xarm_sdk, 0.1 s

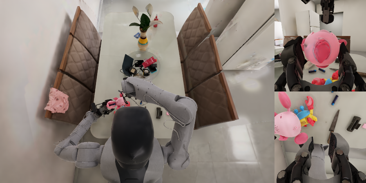R 388 12 301, 11 0 -99, 17 -98 2, 31. L 347 180 226, 31 -80 52, -93 -36 0, 67. Camera 44 -36 1237, 38 1 -93, 0 -100 -1
right.set_servo_cartesian([388.3, 11.6, 301.1, 179.1, -6.2, 10.1])
right.set_gripper_position(220)
left.set_servo_cartesian([346.8, 179.8, 225.9, -0.3, -59.0, 111.6])
left.set_gripper_position(476)

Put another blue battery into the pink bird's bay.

right.set_servo_cartesian([390.3, 1.5, 274.5, 178.8, -9.9, 6.6])
right.set_gripper_position(212)
left.set_gripper_position(189)
